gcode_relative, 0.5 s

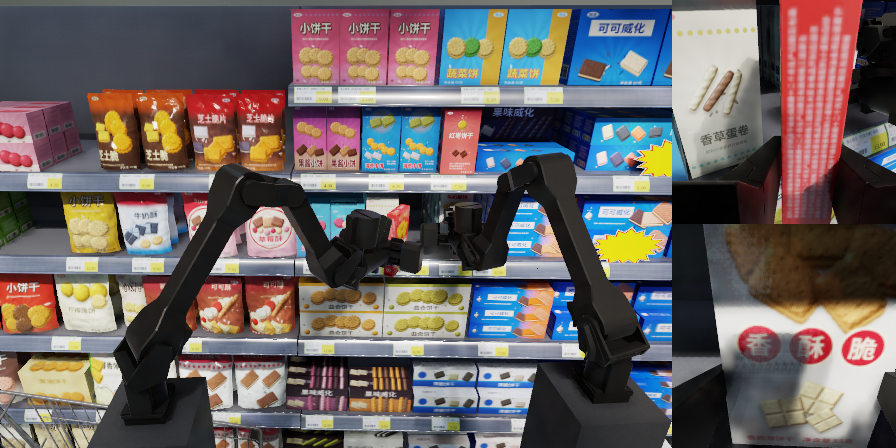R 531 -269 50, 98 -11 -15, -11 -99 2, 74. L 370 -77 92, 83 -54 -15, -54 -84 1, 18. Camera -554 105 538, 92 -5 -39, -6 -100 0

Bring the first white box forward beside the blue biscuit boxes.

T1 G91 G1 X-2.9 Y0.2 Z4.6 A-0.5 B0.1 C-0.1 S72.1
T2 G91 G1 X0.0 Y0.0 Z0.0 A0.0 B0.0 C0.0 S13.2
